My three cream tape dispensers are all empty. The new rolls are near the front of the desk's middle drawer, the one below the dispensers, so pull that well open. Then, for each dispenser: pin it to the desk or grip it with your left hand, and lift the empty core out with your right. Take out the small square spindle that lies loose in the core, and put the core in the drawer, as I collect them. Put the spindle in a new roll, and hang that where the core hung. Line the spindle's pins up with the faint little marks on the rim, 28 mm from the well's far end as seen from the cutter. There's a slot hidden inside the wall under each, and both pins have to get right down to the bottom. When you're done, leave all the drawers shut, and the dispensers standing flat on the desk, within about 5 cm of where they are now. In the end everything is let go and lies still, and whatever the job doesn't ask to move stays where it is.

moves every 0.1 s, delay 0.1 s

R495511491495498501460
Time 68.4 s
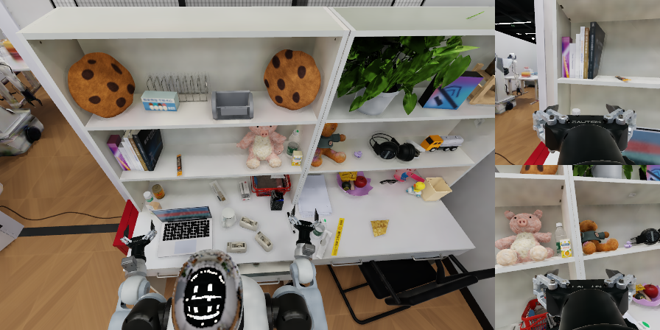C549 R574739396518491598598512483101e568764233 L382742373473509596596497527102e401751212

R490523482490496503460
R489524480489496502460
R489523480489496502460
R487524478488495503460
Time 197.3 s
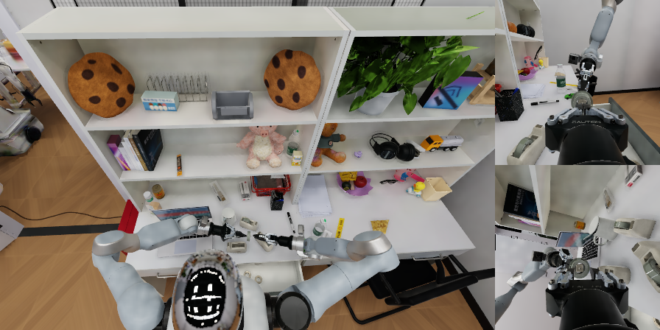C549 R513782373406525525529594515035e614688317 L504783373596526494494500400003e369722330

R498484497500503483500
R498486497500503483500
R496486498500504483500
R495486498499504482500e501485481
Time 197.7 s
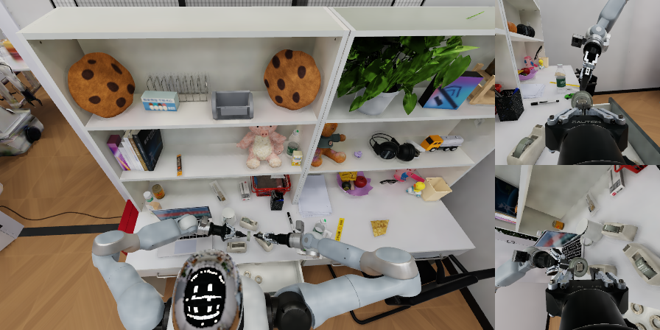C549 R514780373419550530555583511034e619681300 L504783373596526494494500400003e369722330

R493486497499503482500e496476496
R493488496500502481500
R491490496500502482500
R490490496500502481500
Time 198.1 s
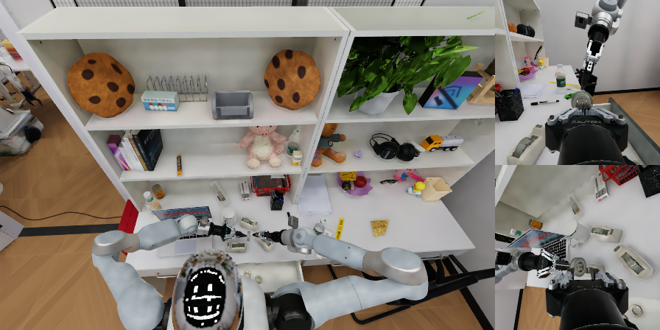C549 R514777372437570534576565506034e617672299 L504783373596526494494500400003e369722330

R489491496499502481500
R487492495499502481500
R488492496499502481500e468472542
R487494495499501481500e467480543
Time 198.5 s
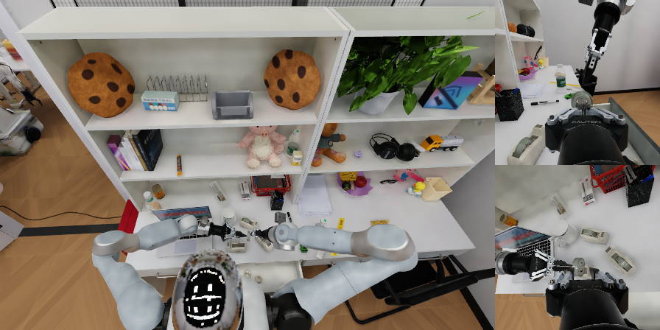C549 R512774371462585536591541500034e606658313 L504783373596526494494500400003e369722330

R487494497499502481500
R487499497499502481500
R483503499499502483500
R484507501499501490500
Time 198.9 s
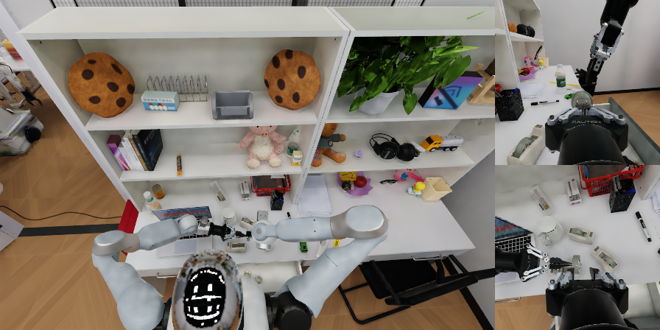C549 R510774370491593536599512495034e596660330 L504783373596526494494500400003e369722330

R488508502500500496500e488527526
R497508503500501497500e497526515
R496508502499501498500
R497507503500501498500
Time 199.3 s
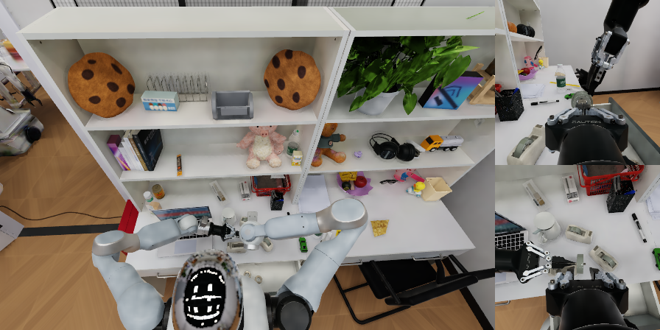C549 R507777370499594535600503494034e590671342 L504783373596526494494500400003e369722330

R498507503500501497500e494515510
R499507503500501497500e496518510
R497504502
R498501501500501500465
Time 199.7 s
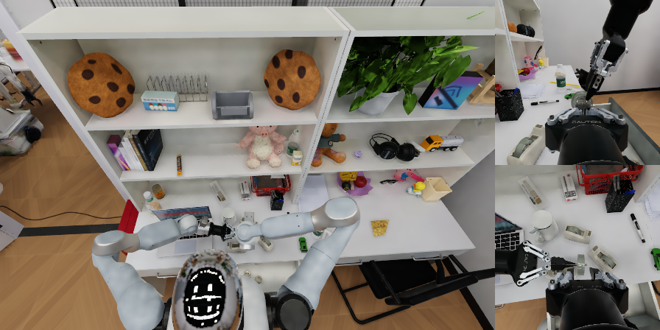C549 R506779371503594535600499493034e588675346 L504783373596526494494500400003e369722330

R499500501500501500465
R499500501500500500476
R500500501500500501485
R500500501500500501485
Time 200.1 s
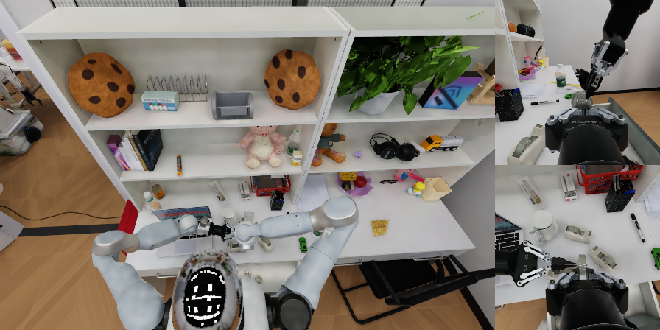C549 R506780371503594535600499493015e587676346 L504783373596526494494500400003e369722330

R500499501500500500485
R499499500
hold
hold
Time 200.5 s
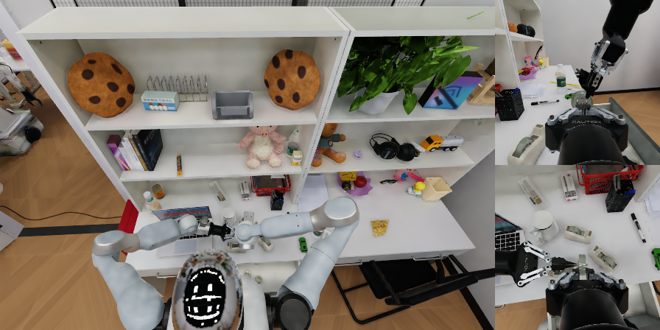C549 R506780371503594535600499493015e587676346 L504783374596526494494500400003e369722330

hold
L500500500500500500514
L500500500500500500508
L500500500500500500505
hold
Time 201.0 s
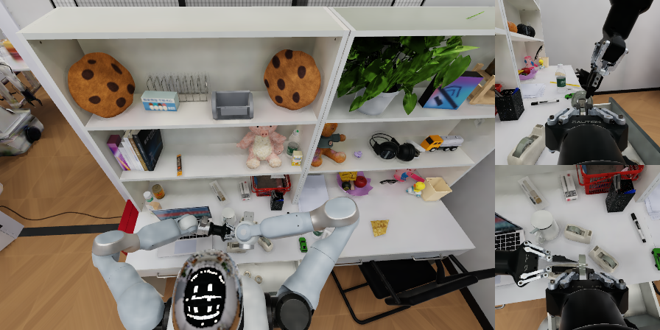C549 R506780371503594535600499493015e587676346 L504783374596526494494500400011e369721330

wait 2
L485500501
L470500502
L461501505
Re503509500 L476500505
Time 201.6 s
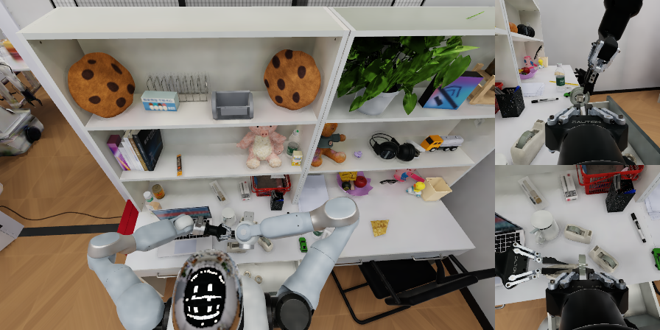C549 R506780371503594535600499493015e588676346 L497783373596526493493500400011e366720327

R499502500500495500490e507510497 L476499503
R498504500499490500490 L470498499e487500482
R499504499499488499490 L461500501e484500478
R501503499499492499490 L476500501
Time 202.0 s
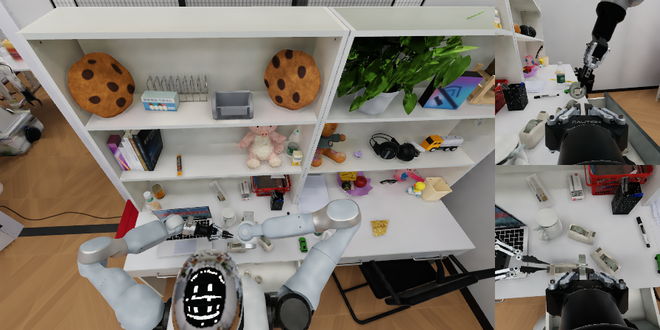C549 R505780372500594535600499503015e590678345 L485783373596526493493500400011e361719321

R500502499499492499490 L477500501
R499503500499489499490 L470499499
R500504501499488498490 L461501501
R502502501500493499490 L475501502
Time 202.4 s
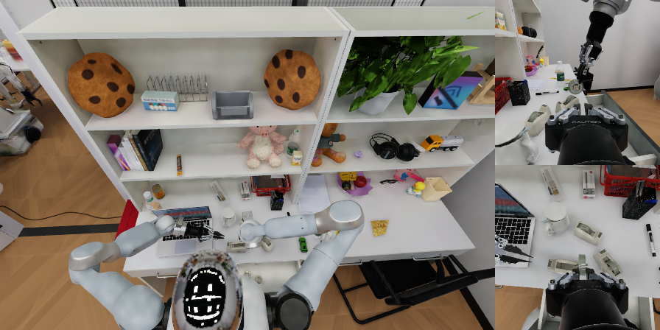C549 R504781371496594533598498517015e592678343 L474783372596526493493500400011e357717315

R500503502500490499490e507506495 L491501501
R499504501499483498490e509507493
R498506500498481498490
R498505502498482499490
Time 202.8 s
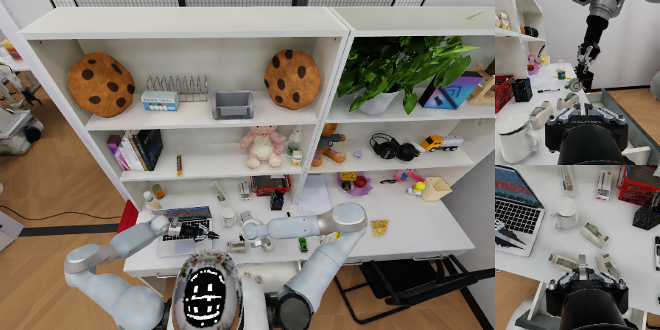C549 R504782372491595531593497537015e594679341 L469783372596526494494500400011e356716313

R499506501498482498490
R500505502499481498490
R500505502499481498490e498486498
R501506502498482498490e494481500
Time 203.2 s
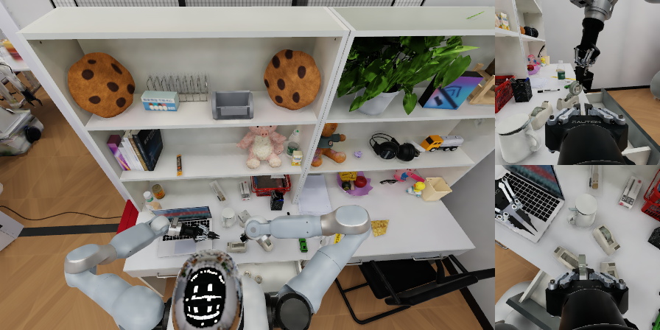C549 R502784371485596525579497562015e596678339 L469783372596526494494500400011e356717313

R502505503499481497490
R501506504499481497490
R499506503498482498490e477463506
R503505504499481497490
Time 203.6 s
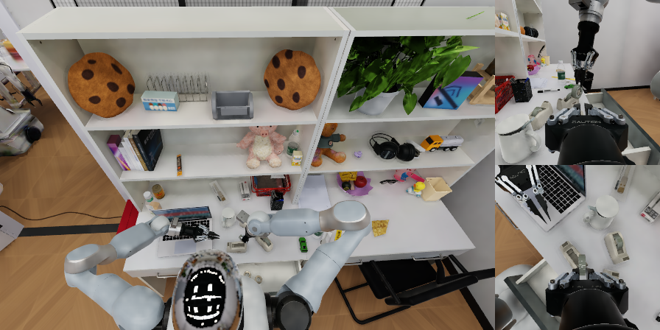C549 R500786371481597517558498581015e593671340 L469783372596526494494500400011e356717313

R504505505500481497490
R502506503499482497490e481481506
R500506503499482497490e476478508
R501505504499481498490
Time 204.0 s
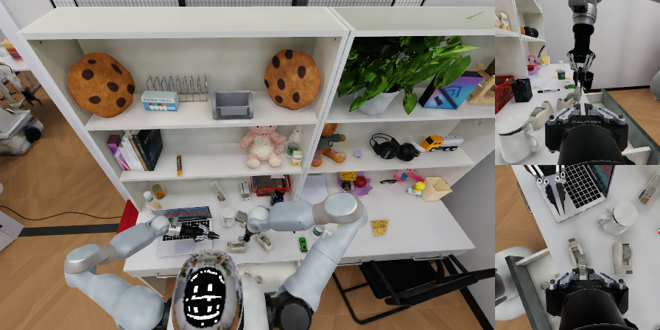C549 R500788371480597509533498594015e585661342 L469783372596526494494500400011e356717313

R501505503499481498490
R500506504499481498490e470480508
R499510503499488499490e467481510
R504513505500495498490
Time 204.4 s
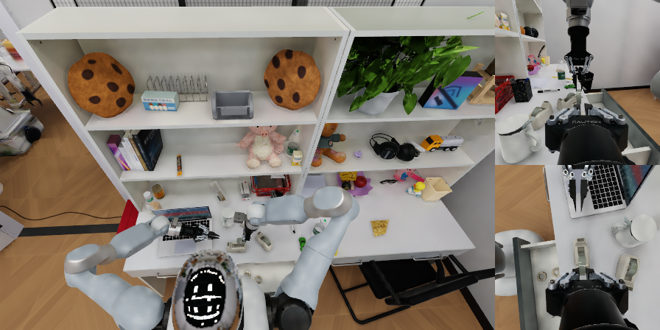C549 R499790372480598502507500600015e576655344 L469783372596526494494500400011e356717313

R503514502
R500512500500498500490e482495507
R499510500e479492506
R502508502501498498490
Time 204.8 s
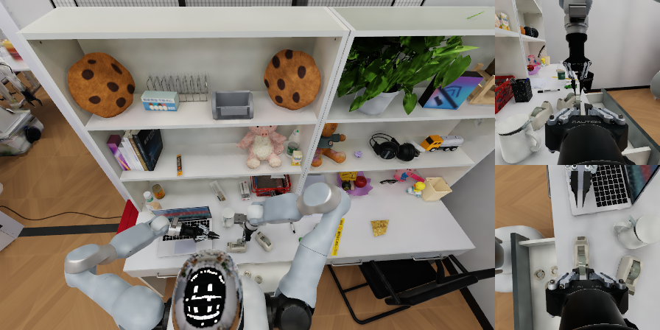C549 R499795372480598500504500600015e569653347 L469783372596526494494500400011e356717313

R501508502
R499509501500498500490
R500508500e490500504
R500505500e491497502
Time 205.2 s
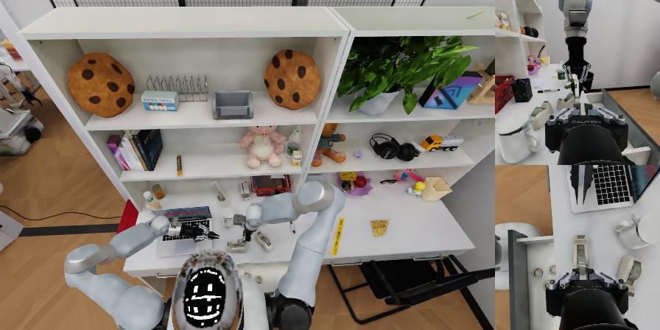C549 R499797372481598500502500600015e565652348 L469783372596526494494500400011e356717313

R501502500
hold
hold
hold
hold
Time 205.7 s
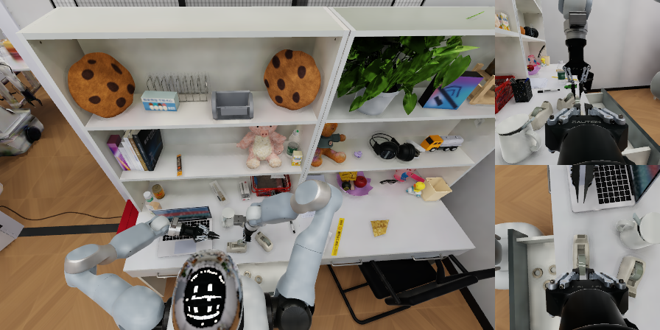C549 R499798372481598500502500600015e562652349 L469783372596526494494500400011e356717313

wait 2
R494501501
R488502501500501500490
R489504501
R495507501
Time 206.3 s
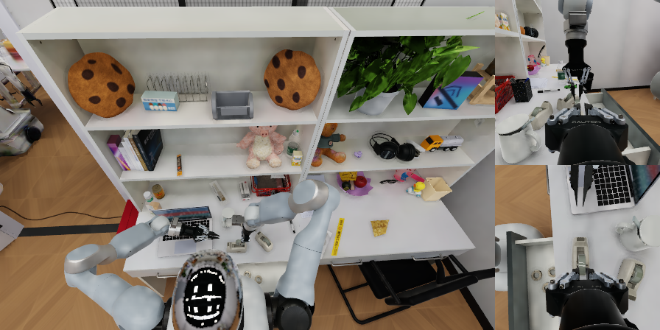C549 R497799373481598501502500600015e561652350 L469783372596526494494500400011e356717313

R499510500
R499511500
R499511499
R500511500
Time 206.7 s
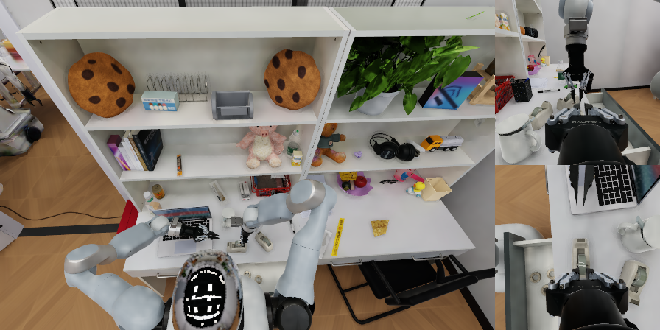C549 R496802373481598501502500600015e560655352 L469783372596526494494500400011e356717313

R500508500
R500507500
R500507501
R500507500
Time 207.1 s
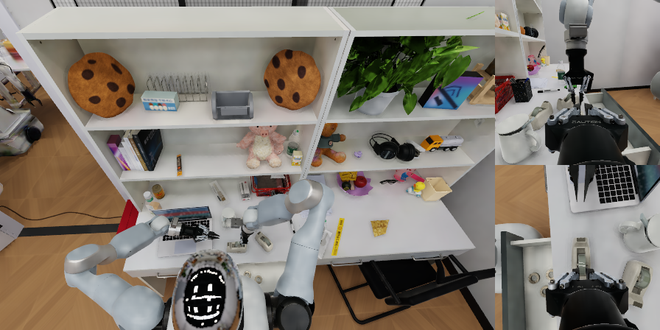C549 R496805373481598501502500600015e559657353 L469783372596526494494500400011e356717313

R500507500
R500507500
R501508500
R501505501
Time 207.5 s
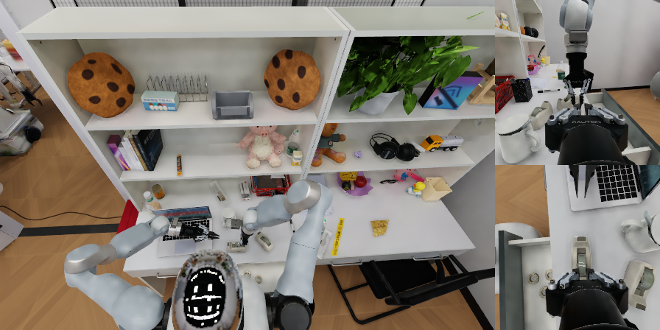C549 R496808373481598501502500600015e558659354 L469783372596526494494500400011e356717313

R500502500
hold
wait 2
R500500500500500500514
R500500500500500500512
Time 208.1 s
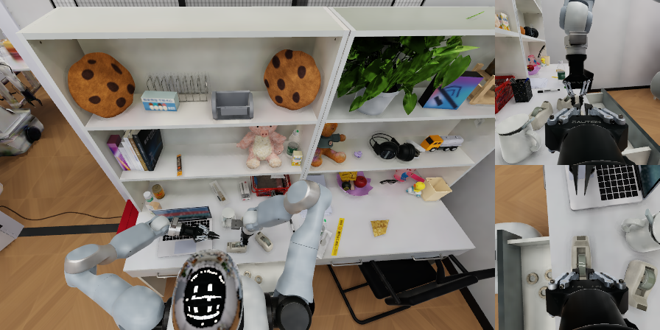C549 R496809373481598501502500600015e558660355 L469783372596526494494500400011e356717313

R500500500500500500511
hold
hold
hold
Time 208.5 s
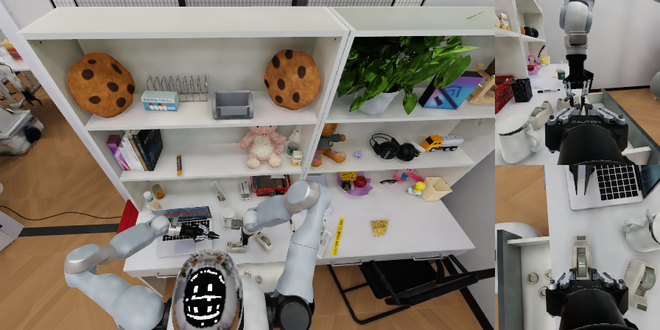C549 R496809373481598501502500600026e559659354 L469783372596526494494500400011e356717313

hold
R503484500
R506467500
R512467495500506502482
R516478488500512503482
R520494479498516504487
